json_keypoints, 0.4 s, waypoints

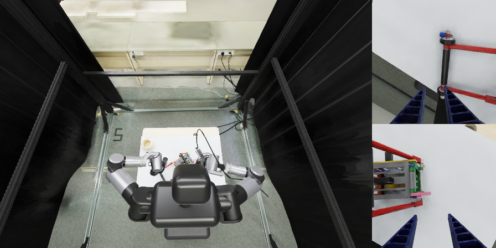R 285 -129 207, 36 23 -91, 50 -86 -2, 46. L 189 220 143, -11 16 -98, 55 -81 -19, 28. Camera 40 -1 1440, 42 -1 -91, -2 -100 1
{"right": {"points": [242.2, -156.3, 315.6, 268.5, -100.8, 207.4, 301.3, -157.5, 206.2]}, "left": {"points": [202.5, 201.0, 260.3, 202.8, 200.2, 138.0, 176.2, 239.2, 147.1]}}

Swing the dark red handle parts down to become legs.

{"right": {"points": [253.2, -23.5, 326.0, 274.8, 22.2, 213.6, 303.6, -26.2, 213.6]}, "left": {"points": [259.6, 262.7, 311.1, 267.9, 251.7, 189.5, 239.0, 289.9, 193.6]}}
